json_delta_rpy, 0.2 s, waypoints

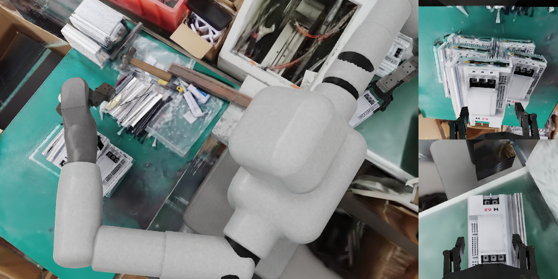R -149 -468 105, 20 57 -79, 94 -35 -1, 71. L 505 187 318, 12 20 -97, -99 -10 -14, 72. Camera 71 205 1414, 13 -19 -97, -84 -55 0

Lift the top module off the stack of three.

{"right": {"position": {"x": -0.1, "y": 0.0, "z": 0.0}, "rotation": {"roll": 0.0, "pitch": 0.1, "yaw": 0.0}, "grip": 1.00}, "left": {"position": {"x": 4.1, "y": -1.5, "z": -1.4}, "rotation": {"roll": 4.1, "pitch": 0.5, "yaw": -2.4}}}
